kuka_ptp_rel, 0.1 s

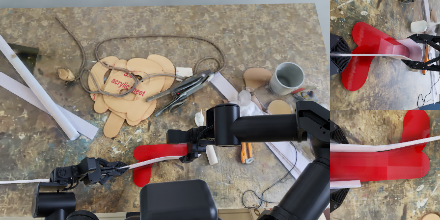R joints 80 -138 -65 -127 -70 49 9, 318 -46 26, 0 34 -94, 100 2 1, 64. L joints 34 22 20 -132 -4 13 -82, 249 175 37, 19 -80 -57, -97 -23 0, 3. Camera 66 7 1168, 35 1 -94, -1 -100 -1

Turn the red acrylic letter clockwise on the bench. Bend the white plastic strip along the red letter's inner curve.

R: PTP_REL {A1 0.65, A2 0.16, A3 -0.73, A4 -0.19, A5 -2.38, A6 0.50, A7 -2.58}
R: GRIP(23.7)
L: PTP_REL {A1 1.07, A2 -0.92, A3 0.62, A4 -0.63, A5 -0.12, A6 -0.07, A7 0.60}
L: GRIP(0.0)
